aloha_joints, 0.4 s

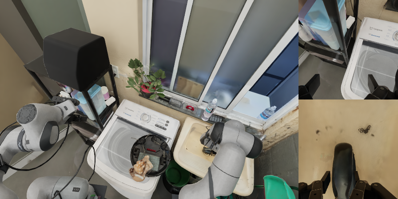R joints -21 49 -7 -121 6 171 69, 462 -609 52, -2 -8 -100, -98 20 0, 48. L joints 4 -65 5 -162 1 127 8, 350 377 587, 50 0 -87, -4 -100 -2, 88. Camera -51 -57 1315, 63 4 -78, 10 -99 3
[0.069, -1.130, 0.087, -2.829, 0.020, 2.212, 0.146, 1.00, -0.367, 0.860, -0.123, -2.108, 0.104, 2.983, 1.210, 0.55]

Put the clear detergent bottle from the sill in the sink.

[0.069, -1.130, 0.087, -2.829, 0.020, 2.212, 0.146, 1.00, -0.329, 0.758, -0.147, -2.174, 0.094, 2.948, 1.214, 0.55]
